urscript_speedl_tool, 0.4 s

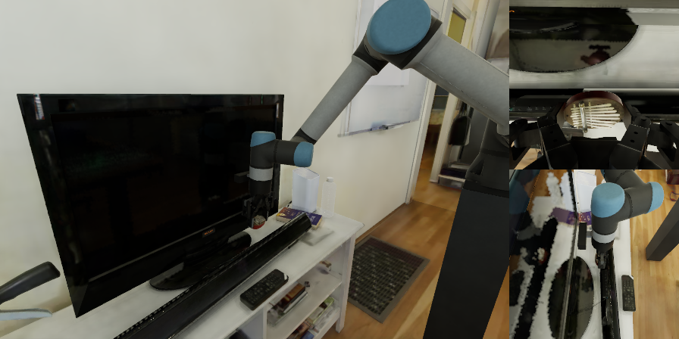R 11 417 760, -5 100 -3, 67 6 74, 65. Camera 868, 0 29 96, 100 0 0

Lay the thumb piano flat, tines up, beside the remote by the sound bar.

speedl(in_tool([-0.183, -0.073, -0.121, -0.08, -0.13, 0.20]), a=5)
rq_move(180)
